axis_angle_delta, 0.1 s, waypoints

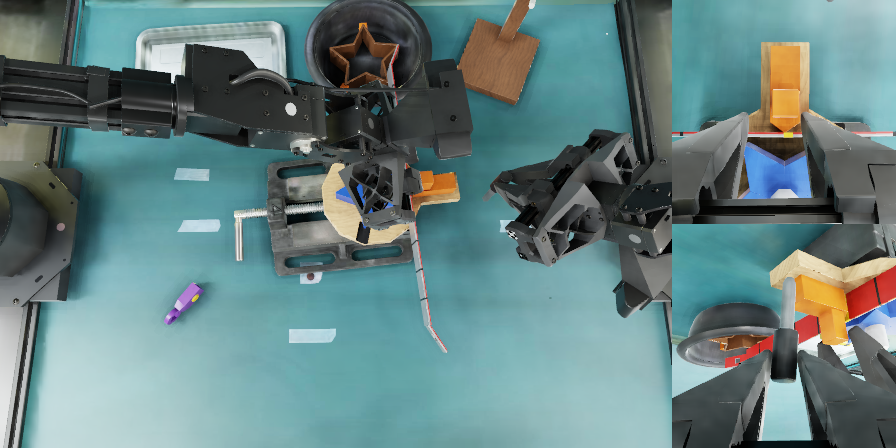R 28 -180 155, 39 51 -76, -71 70 10, 13. L 53 -80 119, 6 -54 -84, -99 -12 0, 31. Camera -139 0 674, 23 2 -97, 0 -100 -2

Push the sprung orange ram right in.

right position: 1.7 2.1 -0.7; rotation: 0.27 -0.78 0.57 7.6; gripper: 0.0
left position: -0.3 -1.3 -0.7; rotation: -0.90 -0.12 -0.43 1.5; gripper: 3.2
